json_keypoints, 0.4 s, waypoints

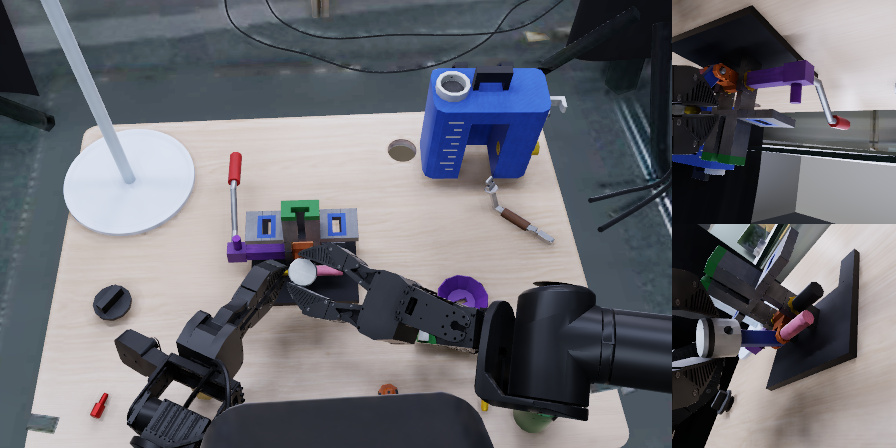R 443 19 120, 58 73 -37, -80 40 -46, 38. L 454 60 103, 83 -51 -24, 26 -3 96, 7. Camera 19 0 906, 54 -3 -84, -5 -100 0
{"right": {"points": [373.4, -68.6, 165.0, 465.6, 7.1, 133.4, 419.9, 30.0, 107.1]}, "left": {"points": [355.1, 120.6, 131.6, 457.9, 59.2, 115.7, 450.7, 60.0, 89.5]}}

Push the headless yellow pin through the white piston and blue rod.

{"right": {"points": [373.2, -68.2, 165.2, 450.4, 15.0, 125.0, 434.4, 23.0, 115.9]}, "left": {"points": [354.1, 118.8, 131.8, 458.3, 57.2, 121.0, 447.7, 58.4, 83.1]}}
